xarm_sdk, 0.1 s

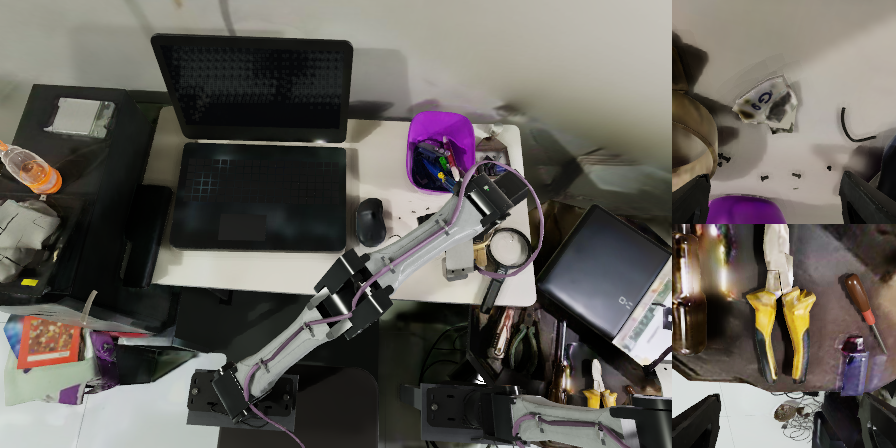R 13 -546 140, 1 -1 -100, 0 -100 1, 71. L 331 -150 191, 14 4 -99, -24 97 1, 65. Camera 56 58 1003, 33 1 -94, 6 -100 1
right.set_servo_cartesian([12.9, -545.6, 139.9, 179.5, -0.3, -0.1])
right.set_gripper_position(678)
left.set_servo_cartesian([331.4, -149.9, 191.5, 179.4, 8.3, -166.1])
left.set_gripper_position(620)

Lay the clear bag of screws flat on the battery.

right.set_servo_cartesian([12.5, -540.2, 149.7, 180.6, -0.1, -0.6])
right.set_gripper_position(682)
left.set_servo_cartesian([331.4, -150.0, 191.6, 179.5, 8.3, -166.1])
left.set_gripper_position(631)
